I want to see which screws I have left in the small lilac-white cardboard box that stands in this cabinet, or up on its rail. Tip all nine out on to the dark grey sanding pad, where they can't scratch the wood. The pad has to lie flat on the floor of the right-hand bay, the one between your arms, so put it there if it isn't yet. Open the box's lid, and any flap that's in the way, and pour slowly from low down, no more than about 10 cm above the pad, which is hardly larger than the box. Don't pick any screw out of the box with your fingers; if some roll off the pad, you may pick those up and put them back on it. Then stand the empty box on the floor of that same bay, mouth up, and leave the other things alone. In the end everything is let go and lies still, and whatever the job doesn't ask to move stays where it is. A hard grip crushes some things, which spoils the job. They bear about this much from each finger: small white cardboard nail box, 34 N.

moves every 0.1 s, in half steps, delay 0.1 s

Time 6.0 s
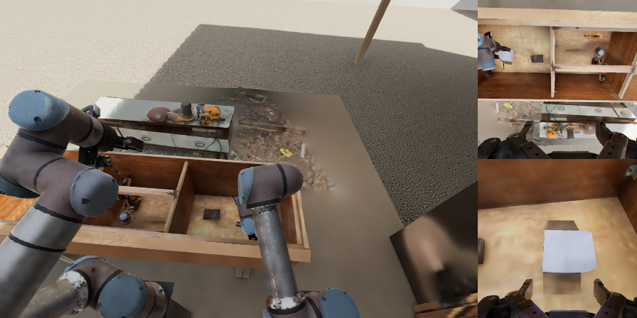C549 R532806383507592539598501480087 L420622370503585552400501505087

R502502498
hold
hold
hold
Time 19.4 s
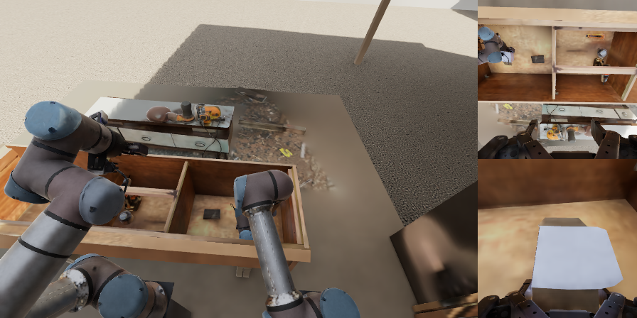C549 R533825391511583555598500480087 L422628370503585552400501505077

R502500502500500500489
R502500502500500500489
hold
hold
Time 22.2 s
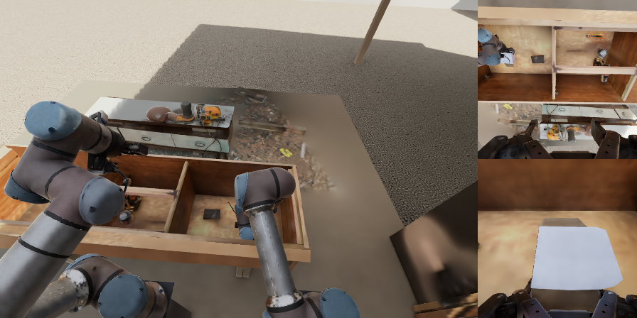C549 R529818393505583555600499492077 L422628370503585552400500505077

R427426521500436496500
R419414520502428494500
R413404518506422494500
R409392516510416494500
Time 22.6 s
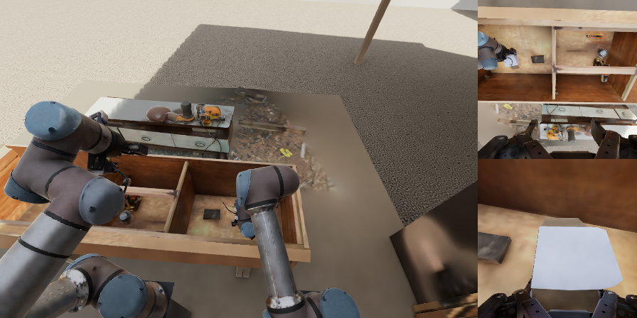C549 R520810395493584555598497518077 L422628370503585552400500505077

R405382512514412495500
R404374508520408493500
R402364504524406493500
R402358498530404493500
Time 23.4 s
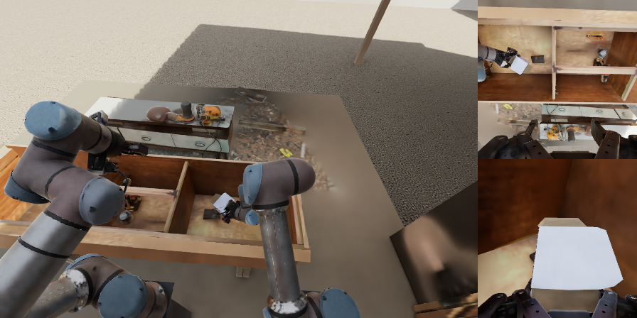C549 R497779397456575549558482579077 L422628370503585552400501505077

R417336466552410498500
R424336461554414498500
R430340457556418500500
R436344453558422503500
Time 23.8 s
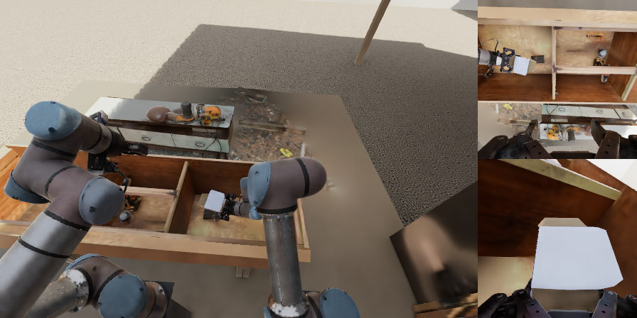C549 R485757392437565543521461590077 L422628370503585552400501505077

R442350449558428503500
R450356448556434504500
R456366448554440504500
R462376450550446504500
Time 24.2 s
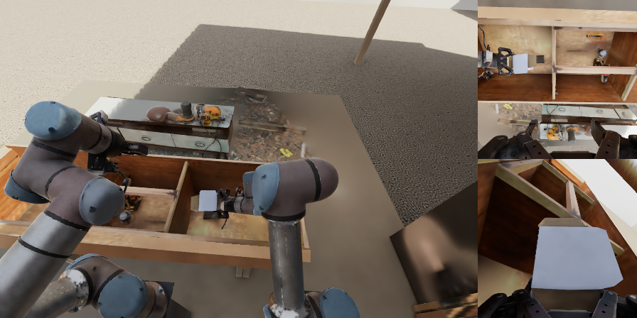C549 R479741387425555536498443582077 L422628370503585552400501505077

R468390455546452506500
R474404459542460506500
R480418463536466506500
R485436471530474503500
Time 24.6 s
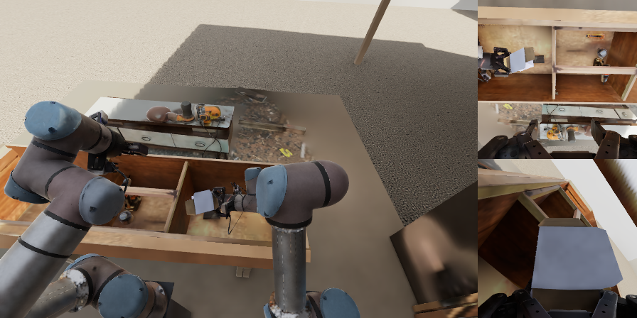C549 R475727381417547530483428567077 L422628370503585552400501505077

R491454478522482503500
R495470486514488503500
R498484492508494502500
R500492496
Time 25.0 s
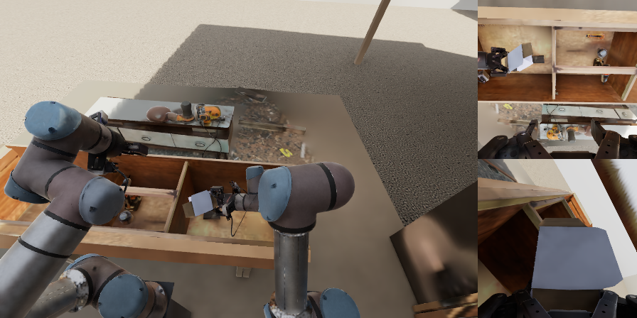C549 R473721378414543527479421557077 L422628370503585552400501505077

R500496500
hold
hold
hold
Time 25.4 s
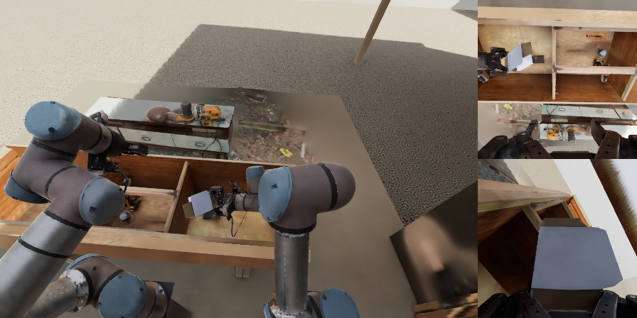C549 R473720378413542527479421557077 L422628370503585552400501505077

L512520509496500498500
L541574528484498489500
L580654548467494477500
L614742557447490466500
L598714544453490470500
L609764531442486461500
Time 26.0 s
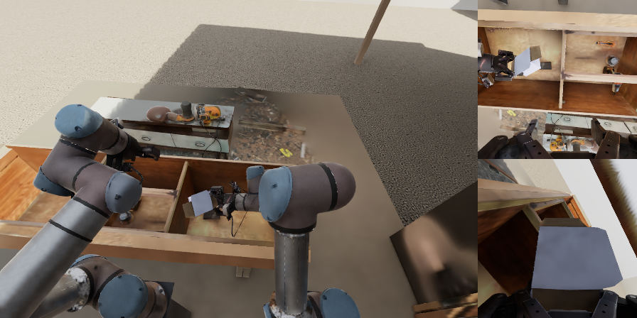C549 R473720378413542527479420557077 L430643375509590543400509503077

L577698513455488472500
L586736496445482466500
L583750474440478463500
L565702473451482470500
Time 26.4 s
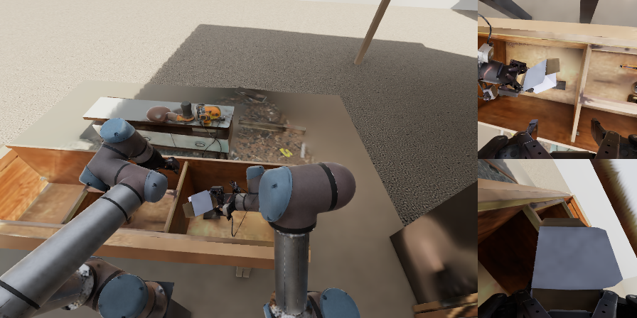C549 R473720378413542527479420557077 L442670378520595523403522494077

L560692459451482470500
L544648460461484476500
L529604467473488483500
L517564477482492489500
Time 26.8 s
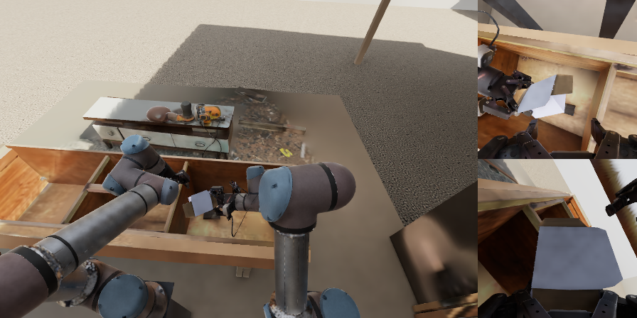C549 R473720378413542527479420557077 L449694375531595506407532481077

L509536486490496496500
L504518492
L502508496
L500504498
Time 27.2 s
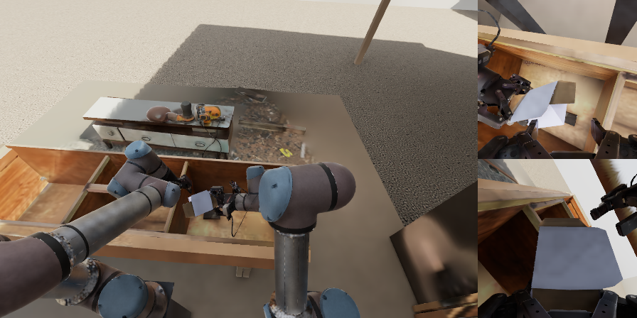C549 R473720378413542527479420557077 L451700373534594501409533477077

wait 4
L502508498
L502514500
L504522500502500500500
L506528502
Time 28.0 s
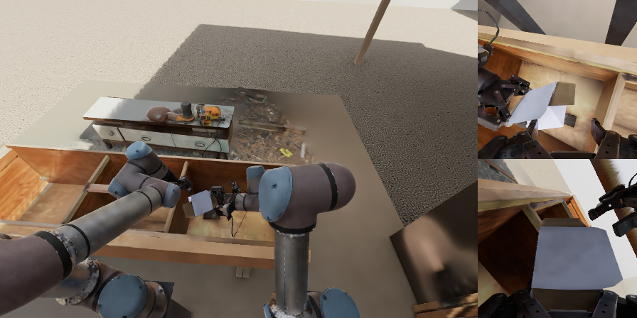C549 R473720378413542527479420557077 L451701372534594501409533477077

L506524500
L506526500504498500500
L504524500
L504524502
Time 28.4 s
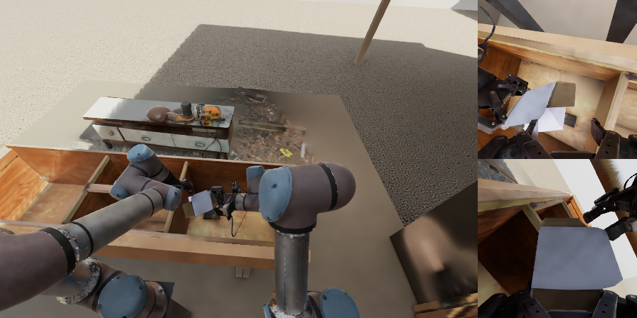C549 R473720378413542527479420557077 L452704372534594502409533477077

L504522498
L504522498
L504516500
L504516500
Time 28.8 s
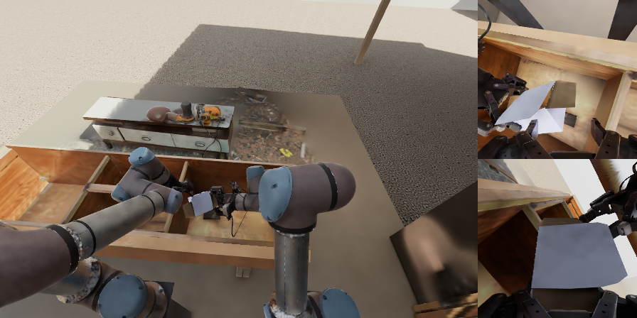C549 R473720378413542527479420557077 L452707372534594503409533476077

L504514500
L508506494
L511496488
L513490485
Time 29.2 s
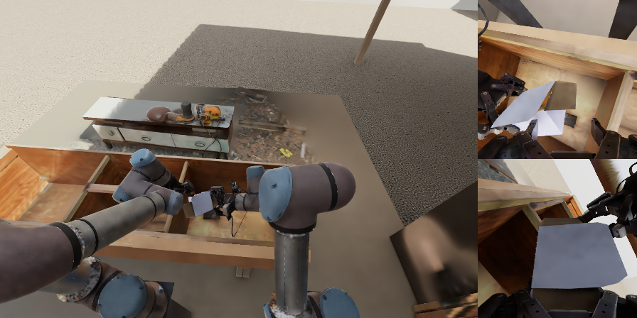C549 R473720378413542527479420557077 L453709372534594502409533476077

L515482483
L511486484
L506488490
L504492494
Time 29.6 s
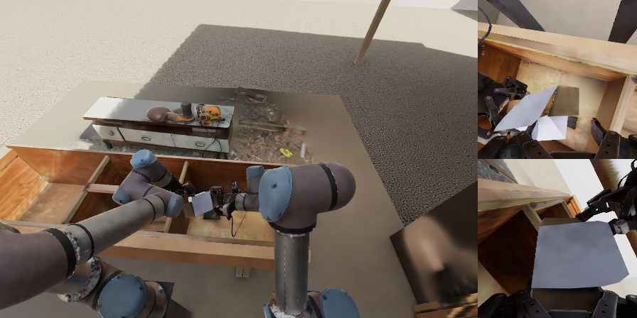C549 R473720378413542527479420557077 L454707370534594503409533476077

L502496498
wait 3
L502496496502498498500
L506494490500494498500
L511492482498490496500
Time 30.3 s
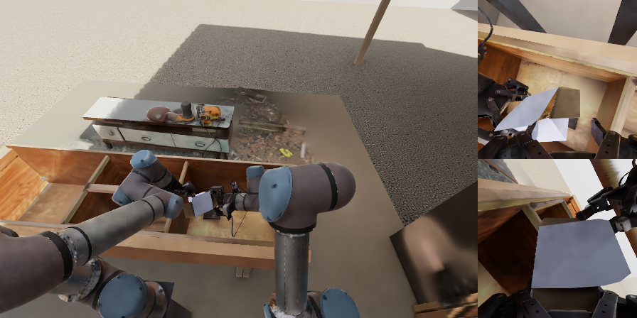C549 R473720378413542527479420557077 L455707369534594503409534476077

L515490475498488496500
L519488471496486496500
L521488467496484494500
L521494467494484494500
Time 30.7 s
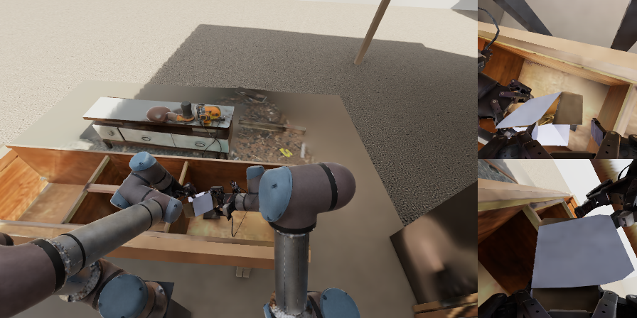C549 R473720378413542527479420557077 L456705367535594504411535472077

L520500465494484494500
L520508465494484496500
L519514467494486496500
L519518467492486496500
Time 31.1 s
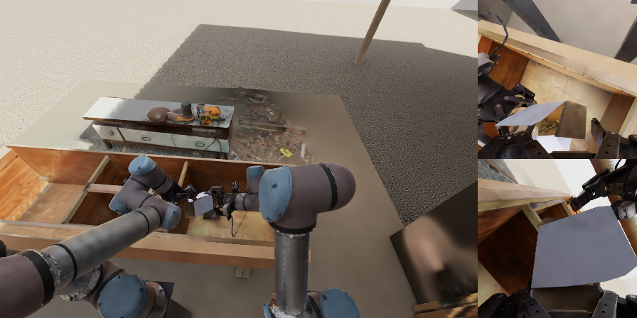C549 R473720378413542527479420557077 L459705362537593504414536465077

L519520467492486496500
L517520467492486496500
L517522467492486496500
L517522467494486496500
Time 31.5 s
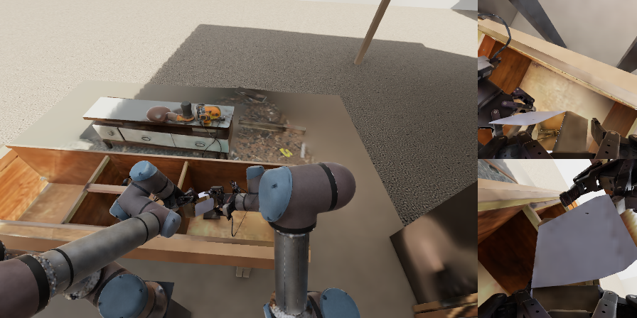C549 R473720378413542527479420557077 L461708358538592503417536458077

L517522467494486496500
L517522467494486496500
L519522467492486496500
L517520467492486496500
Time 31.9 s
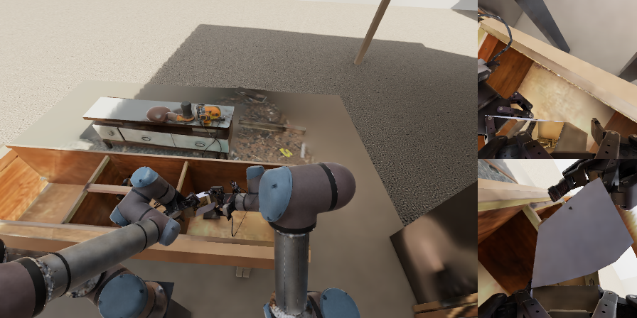C549 R473720378413542527479420557077 L463711354540592503420536452077

L517520469492486496500
L515516475494488496500
L513516477496490496500
L513514479496490498500
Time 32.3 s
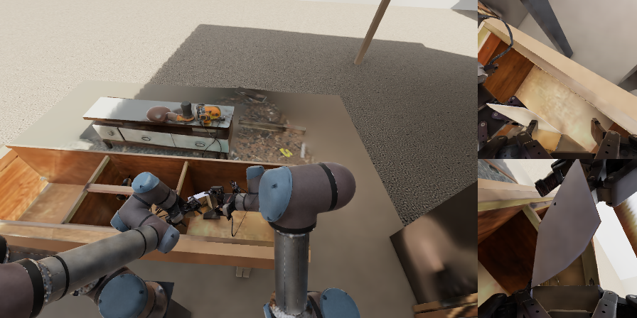C549 R473720378413542527479420557077 L465713351541591503423536447077

L511514478496492498500
L509510484496494498500
L509510484496494498500
L509510486496494498500
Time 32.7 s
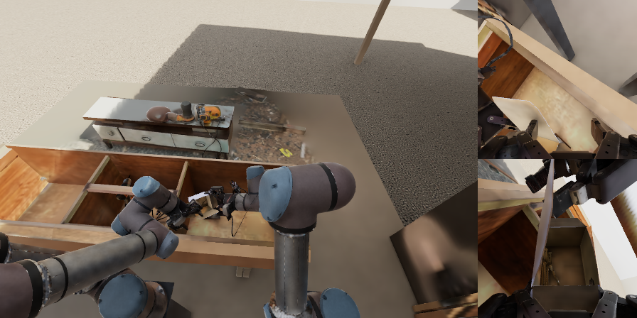C549 R473720378413542527479420557077 L466714348542591503426536444077

L509510484496494498500
L509510486496494498500
L507508488498494498500
L507508488
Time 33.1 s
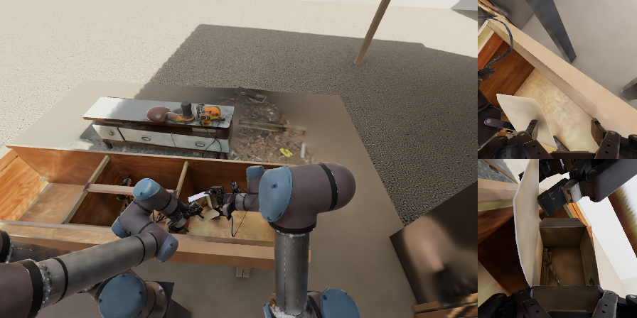C549 R473720378413542527479420557077 L467715346543590503427536442077

L505508488498496498500
L504508490
L504508490498496500500
L504506492
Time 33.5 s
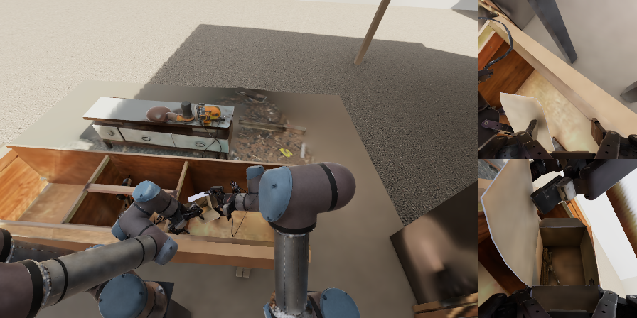C549 R473720378413542527479420557077 L468716345543590503428536440077

L504506492498496500500
L504506492
L504506494498496500500
L504504494
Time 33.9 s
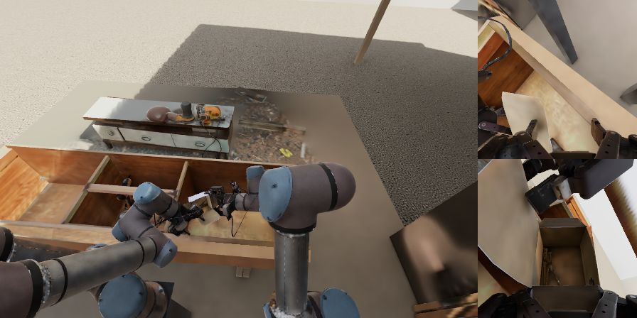C549 R473720378413542527479420557077 L468717344543590503429536439077

L502504494
L502504494498498498500
L502504494
L504504494498498498500
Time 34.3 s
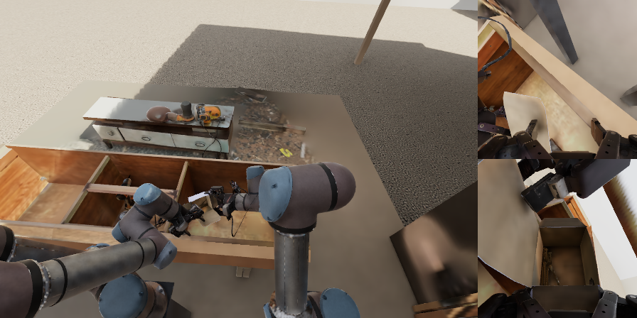C549 R473720378413542527479420557077 L469717343543590503430536438077

L504506494
L504506494498496500500
L504506494
L502504496
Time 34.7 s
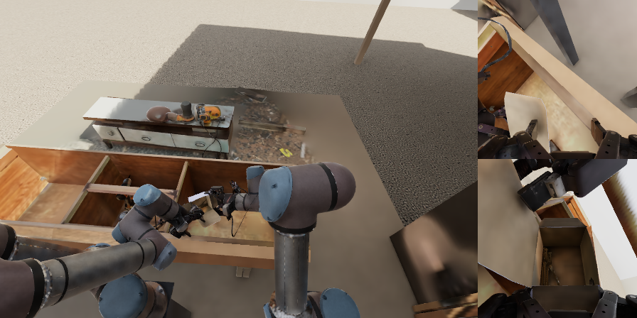C549 R473720378413542527479420557077 L469718343544590503431536437077

L500504498
hold
hold
hold
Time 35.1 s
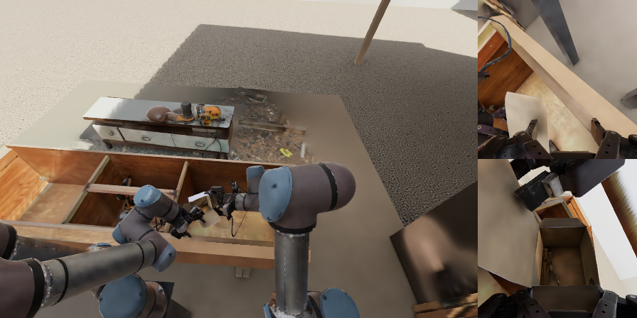C549 R473720378413542527479420557077 L469718342544590503432535436077

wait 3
L502504496
L504510492498498500500
L505514488
L504512490
L502510492
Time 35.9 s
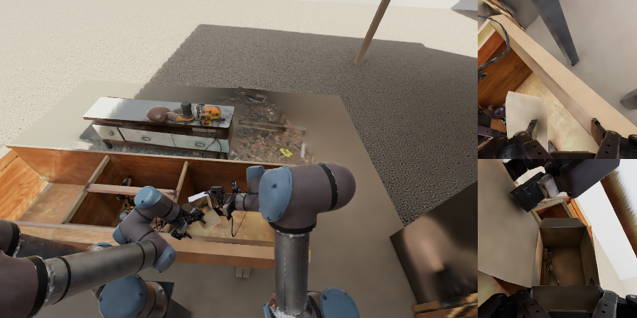C549 R473720378413542527479420557077 L469719342544590503432535436077

L502506496
hold
hold
hold
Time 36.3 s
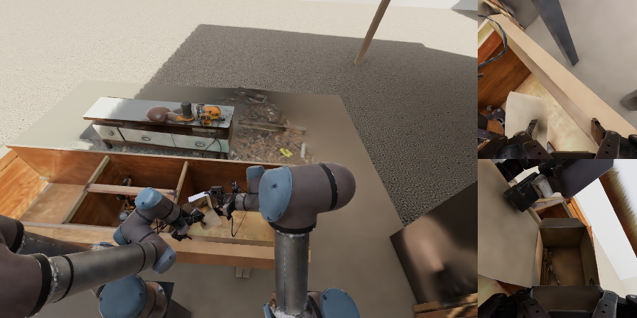C549 R473720378413542527479420557077 L470720341544590502432535435077

L494498504498500502500
L471496513496500502500
L443492525492500502500
L410482538488498499500
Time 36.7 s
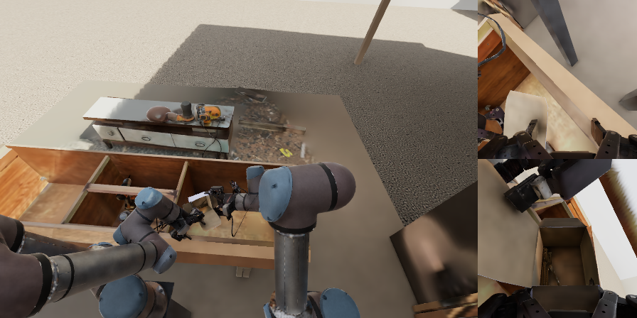C549 R473720378413542527479420557077 L469720341543590502432534435077

L382474543486496495500
L362464542484494491500
L356458536485492487500
L367454526489492485500
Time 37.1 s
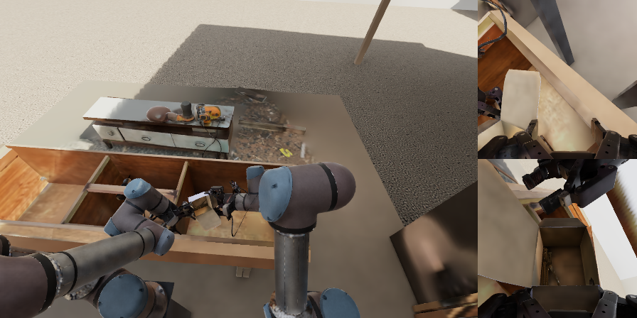C549 R473720378413542527479420557077 L454717347544590496433530432077

L395460517491494486500
L429470511494496490500
L458480506498498492500
L478488503
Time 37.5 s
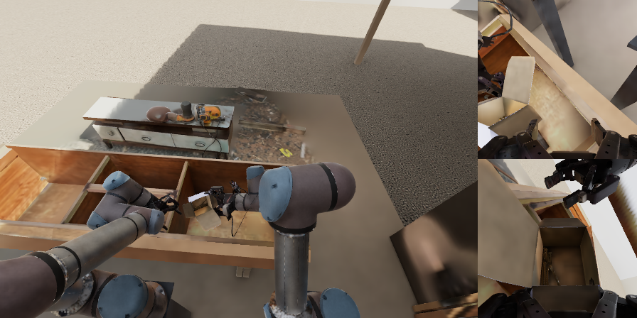C549 R473720378413542527479420557077 L443714348549587494436531429077

L488494501
L494496502
L498498502
hold
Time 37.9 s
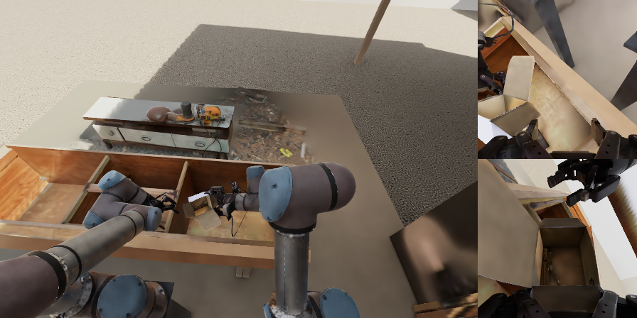C549 R473720378413542527479420557077 L441713349550586495437532429077

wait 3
L500504506
L497510512
L495516520
L493520526
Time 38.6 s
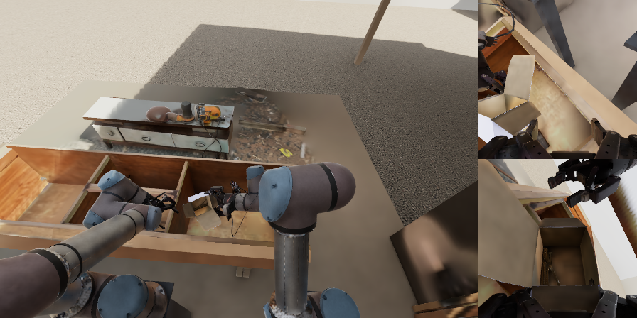C549 R473720378413542527479420557077 L440713349550586495437532429077

L493524530
L493524532500502498500
L493526532
L493526532
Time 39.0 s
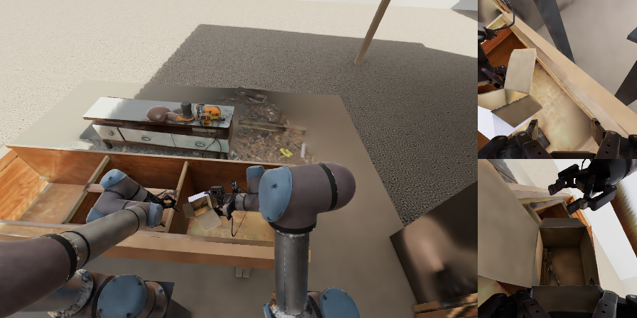C549 R473720378413542527479420557077 L440716353550586494437532429077

L501522530502502498500
L507518528
L519512523
L527508519
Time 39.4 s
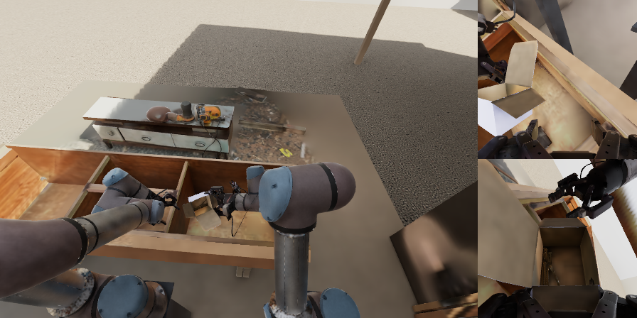C549 R473720378413542527479420557077 L439718356551586494437533430077

L535502518
L537500516
L536494506
L532488495
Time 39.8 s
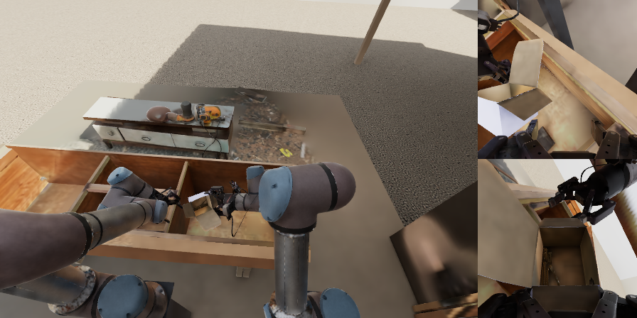C549 R473720378413542527479420557077 L443719358551586495437533430077

L529482485
L525478477
L523478471
L521478469
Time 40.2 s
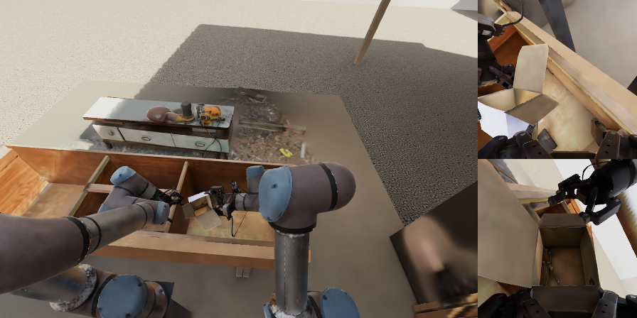C549 R473720378413542527479420557077 L446717358551586495437534430077

L523478469
L523478469
L523482475
L523486481
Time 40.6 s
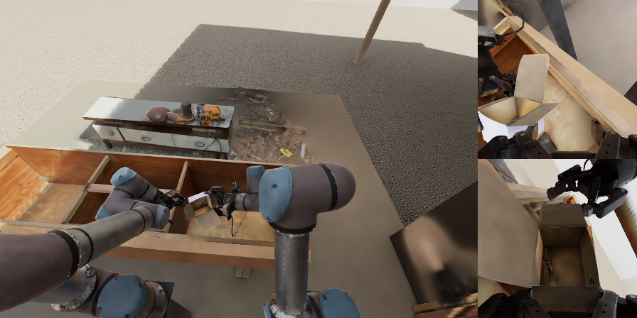C549 R473720378413542527479420557077 L449714354551586495437534430077

L521490485
L519492489
L514494493
L514496495
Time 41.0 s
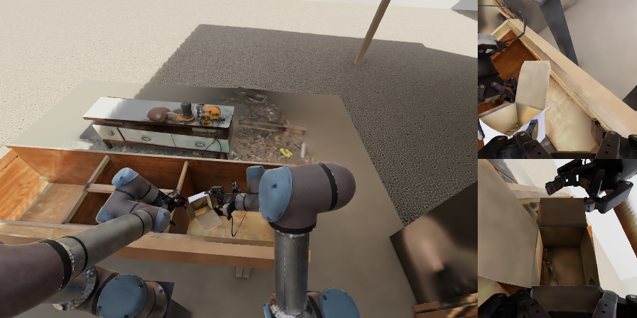C549 R473720378413542527479420557077 L452713352551586495437533430077

L514496495
L512496495
L512496495
L510496496
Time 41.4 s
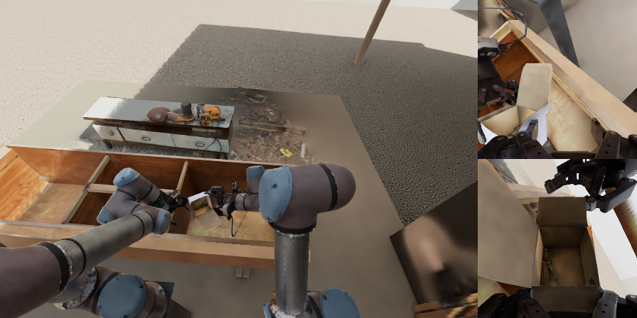C549 R473720378413542527479420557077 L453712352551586495437533430077

L510498496
L510498496
L508498496
L508498496
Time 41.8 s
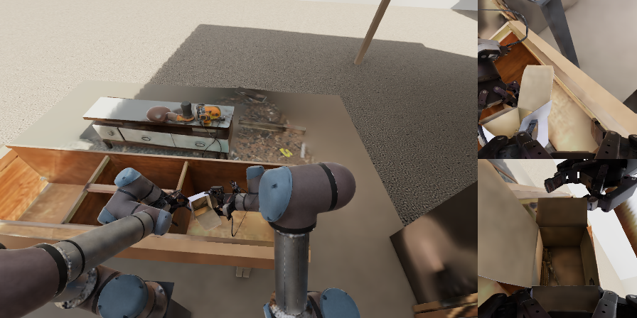C549 R473720378413542527479420557077 L455712352551586495437533430077

L508498496
L508498496
L508498496
L508498496
